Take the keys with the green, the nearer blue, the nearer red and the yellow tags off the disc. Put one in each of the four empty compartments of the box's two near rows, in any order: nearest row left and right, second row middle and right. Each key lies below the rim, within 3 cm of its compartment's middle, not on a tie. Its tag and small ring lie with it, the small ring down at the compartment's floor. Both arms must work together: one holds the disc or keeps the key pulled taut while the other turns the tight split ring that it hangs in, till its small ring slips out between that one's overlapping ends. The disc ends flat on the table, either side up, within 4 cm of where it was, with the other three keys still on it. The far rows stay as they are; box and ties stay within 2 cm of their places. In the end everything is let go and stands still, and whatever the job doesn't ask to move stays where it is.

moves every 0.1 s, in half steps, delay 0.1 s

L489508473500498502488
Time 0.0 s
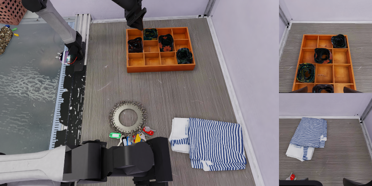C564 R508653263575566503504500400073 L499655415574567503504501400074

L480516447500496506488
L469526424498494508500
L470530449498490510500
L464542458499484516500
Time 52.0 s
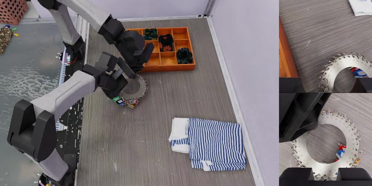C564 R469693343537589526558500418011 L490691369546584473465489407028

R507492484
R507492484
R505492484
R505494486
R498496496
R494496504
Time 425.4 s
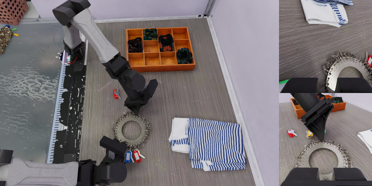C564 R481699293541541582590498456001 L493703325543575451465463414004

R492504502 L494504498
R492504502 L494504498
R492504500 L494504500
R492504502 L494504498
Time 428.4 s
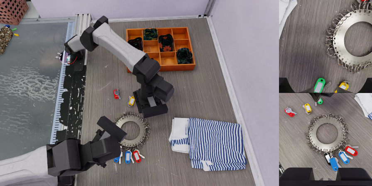C564 R465679280527586543579506438010 L500695337499598480403494475047

R534468502503502482500 L512484553536538496500
R534468502503502480500 L509484558538540496500
R536468502503502480500 L509482556534536496500
R536468502503502480500 L506480550528526495500
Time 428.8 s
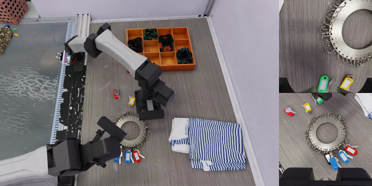C564 R465680280527586543578506438010 L501696338496600491400496493047

R536468502505500480500 L508476544522518495500
R536468502505500480500 L510476539518512495500
R534468504505500480500 L510476533516510493500
R534468506505500480500 L510480533514508495500
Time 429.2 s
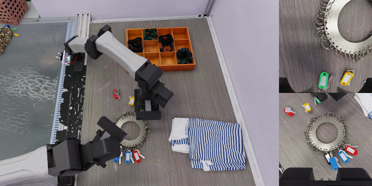C564 R465680280527586542578506438010 L501696340495600496400495499047

R534468506505500480500 L508480532514506495500
R534468504505500480500 L508480532514506495500
R534468504505500480500 L511480531514506495500
R534468504505500480500 L511480531514506495500
R534468504505500480500 L511480531512506493500
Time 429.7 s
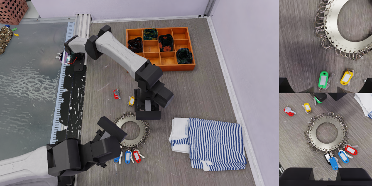C564 R465680280527586542578506438010 L501696340495600496400495499047

R534468504505500480500 L508480532514506493500
R534468506505500480500 L508480532514506493500
R534468506505500480500 L511476531512506493500
R534468506505500480500 L511476529512506493500
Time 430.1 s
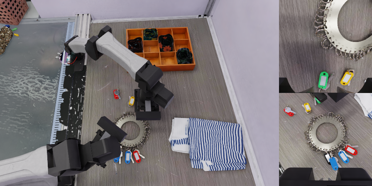C564 R465680280527586542578506438010 L501696341495600497400494499047

R534468504505500480500 L511476529512506493500
R534468504505500480500 L511476529512506493500
R534468504505500480500 L511476529512506493500
R534468504505500480500 L511476529512506493500
R534468504505500480500 L511478527510506492500
R532470505505500480500 L509480520506504494500
R532470505505500482500 L505484514
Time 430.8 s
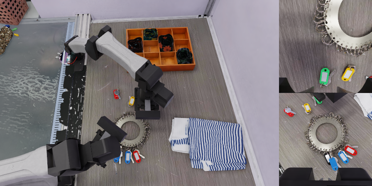C564 R465679280528586542578506438010 L502695343496600501400496501047

R532470505505500482500 L504484508
R532470503503500482500 L502486506
R532472503503500482500 L502486506
R530474503503500482500 L504486506
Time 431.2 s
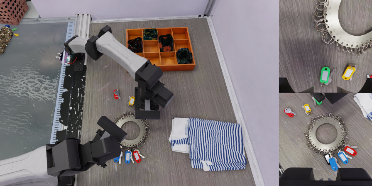C564 R465679280528586543578505438010 L502695343497600502400496502047

R530474503503500482500 L504486508
R530474503503500482500 L502484508
R530474503503500482500 L501504512500506498500
R530474503503500482500 L499522516500512498500
R530474501503500482500 L499534518500516496500
R528476501503500484500 L508526510494516492500
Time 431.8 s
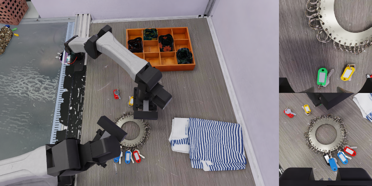C564 R466678280529586543578504438010 L500700346493600505400492505047

R520482503503500488500 L520508499491514486500
R514490501502500492500 L524498493489510483500
R512492501500500492500 L524496491489506485500
R512492501500500494500 L518494495490504490500
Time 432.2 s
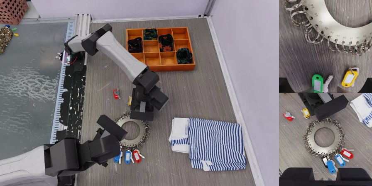C564 R468677281532584543578502438010 L499706347493600505401493511047

R512492501500500494500 L516496497492502492500
R510492498502500494500 L512500497494502494500
R510492500502500494500 L510500498494500494500
R510492500 L510504500494500494500
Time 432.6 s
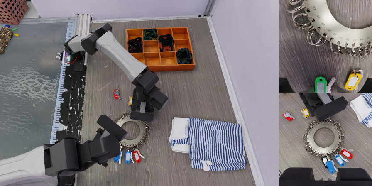C564 R468677281532584543578502438010 L500707347495600504401495513047

R510492500 L508510500496500494500
R510492500500500494500 L510512500
R510492500500500494500 L508512500
R510492500 L508512500
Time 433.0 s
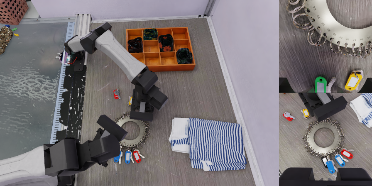C564 R468677281532584543578502438010 L500707347496600503401496513047

R510492500 L508512500
R510492500502500494500 L508512500
R510492500 L508512500
R508492500 L508512498
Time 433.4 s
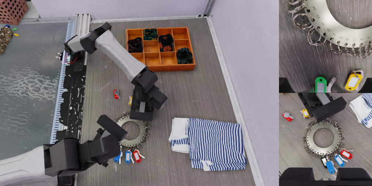C564 R468677281533584543578501438010 L500707347497600503401496513047

R506494500 L508512500
R506494500 L508512500
R504496500 L508512500
R504496500 L508512500
R504496500 L508512500
R504496500 L508512500
R504496500 L508512500
R504496500 L508512500
R504496500 L508512500
L508512500
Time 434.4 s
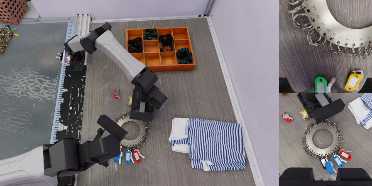C564 R469676280534583543578500438010 L500707347497600503401496513047

L508512500
L508512500
L508512500
L508508500496500498460
L508506500496500498460
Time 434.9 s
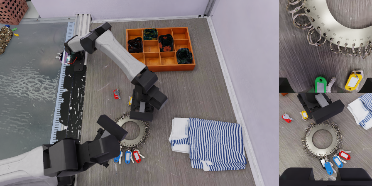C564 R469676280535583544578500438010 L500707346497600503401497513039

L502504502498500500468
L500504504500498502481
L500504506500498502481
L500504504500498502481
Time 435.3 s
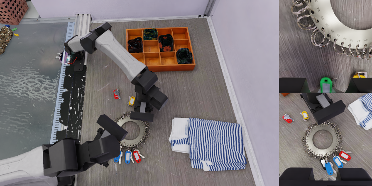C564 R469676281534583544578500438010 L501707346499600503401499514020

L500504504
L500504504
L500504504
L500504504
L500492504
L500480504
L498460508
L495446514
L493456514
L495466512
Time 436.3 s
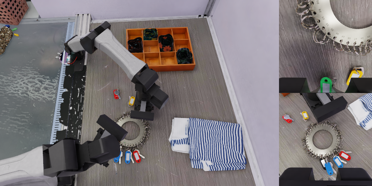C564 R469676281534583544578500438010 L501704346498600503401498513020

L498470508
L502472502494500496490
L504472500494500496490
L504472500494500496490
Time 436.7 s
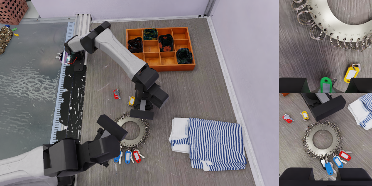C564 R469676281534583544578500438010 L501703348497600505401496513020

L504472500494500496490
L504472500494500496490
L504472500494500496490
L504472500494500496490
L504472500494500496490
L504472500494500496490
L504474500494500496490
L502480500
L500492500
hold
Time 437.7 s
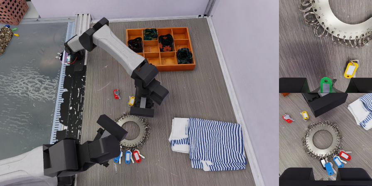C564 R469676281534583544578500438010 L501699348499600502401499513020

L496506502
L496506502
L496506502
L496506502
L496506502
L496506502
L496506502
L496504502
hold
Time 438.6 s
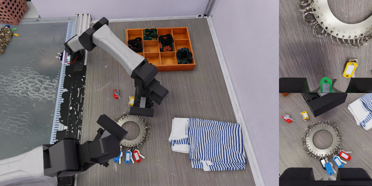C564 R469676281534583544578500438010 L501699348498600502401498513020

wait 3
L502486510496484500490
L501474520490470500490
L503460530486456497490
L502450534484450497490
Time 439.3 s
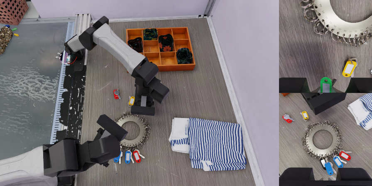C564 R469676281534583544578500438010 L501699349497600501401497510020

L505446526482446495490
L503452522482446495490
L501462526486446497490
L503466532486446497490
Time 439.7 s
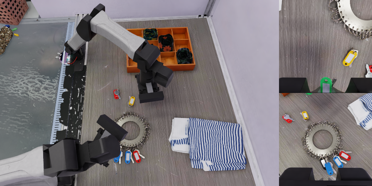C564 R469676281534583544578500438010 L501690356500600493402499482020

L508470542490444498490
L512472551492442496490
L515474555494442496490
L513474557494444496490
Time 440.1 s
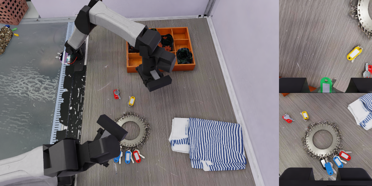C564 R469676281534583544578500438010 L502685364503599490410498457020

L515474557494444494490
L515474557496444494490
L515474557496444494490
L517474559496444494490
